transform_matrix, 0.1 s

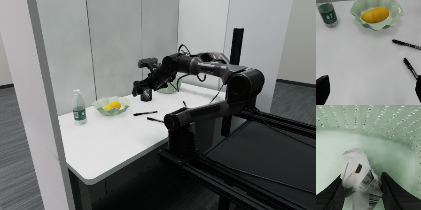R 589 -328 49, 39 -1 -92, 33 -93 15, 38. L 197 282 224, 77 -9 -63, -12 -99 0, 99. Camera -427 862 490, 64 -68 -36, -73 -69 0
right matrix: 0.862 0.330 0.385 0.589 0.361 -0.933 -0.008 -0.328 0.357 0.146 -0.923 0.049; gripper: 0.038
left matrix: 0.630 -0.116 0.768 0.197 -0.072 -0.993 -0.091 0.282 0.773 0.002 -0.634 0.224; gripper: 0.099

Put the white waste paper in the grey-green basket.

right matrix: 0.860 0.325 0.394 0.592 0.359 -0.933 -0.012 -0.328 0.364 0.151 -0.919 0.045; gripper: 0.034
left matrix: 0.631 -0.116 0.767 0.197 -0.073 -0.993 -0.091 0.282 0.773 0.001 -0.635 0.224
